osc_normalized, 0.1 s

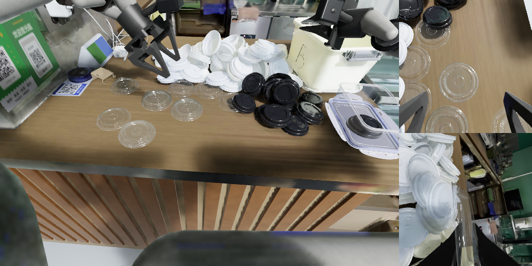R 628 -212 201, 76 58 -28, 45 -17 88, 11. L 506 133 152, -12 -61 -78, -98 19 0, 82. Base. Camera 64 62 373, 70 0 -72, 1 -100 1

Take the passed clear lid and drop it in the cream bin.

[0.031, -0.072, -0.002, 0.011, 0.044, -0.068, 0.80, -0.038, 0.068, -0.021, 0.015, -0.002, -0.001, -0.83, 0.000, 0.000, 0.000]
